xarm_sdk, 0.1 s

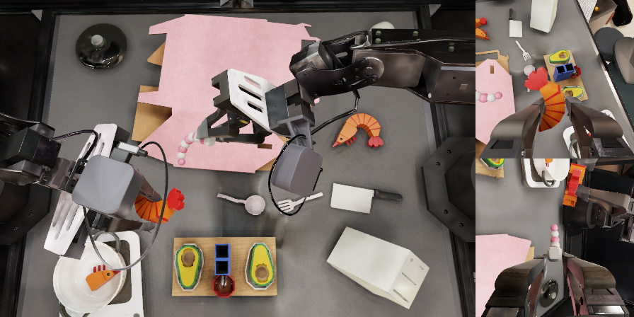R 37 35 257, -15 76 -63, 0 64 77, 14. L -63 112 240, -23 -56 -80, -96 28 8, 24. Camera -107 -8 698, 24 1 -97, -1 -100 -1
right.set_servo_cartesian([37.1, 35.5, 257.0, 129.4, -5.4, -173.1])
right.set_gripper_position(236)
left.set_servo_cartesian([-62.8, 112.4, 240.0, 174.3, -36.7, -103.2])
left.set_gripper_position(401)

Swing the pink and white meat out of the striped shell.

right.set_servo_cartesian([15.3, 48.6, 250.5, 128.1, 6.1, -172.6])
right.set_gripper_position(0)
left.set_servo_cartesian([-81.8, 147.4, 220.8, 179.5, -29.2, -115.4])
left.set_gripper_position(0)
